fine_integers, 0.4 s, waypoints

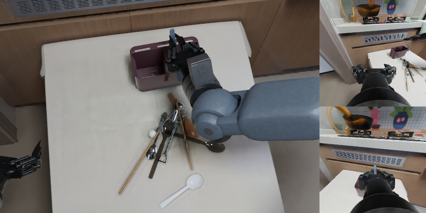R 627 -46 213, 87 15 -46, 19 -98 4, 12. L 424 340 209, 79 -20 -57, -27 -96 -3, 103. Camera 106 60 1154, 34 -5 -94, -14 -99 0
62688,-4649,21326,-26203,-2852,-15957,1158,42350,34011,20890,26785,-3876,13983,10320

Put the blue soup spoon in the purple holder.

66053,-6474,21154,-23376,-939,-20198,0,42350,34011,20890,26785,-3876,13983,10320
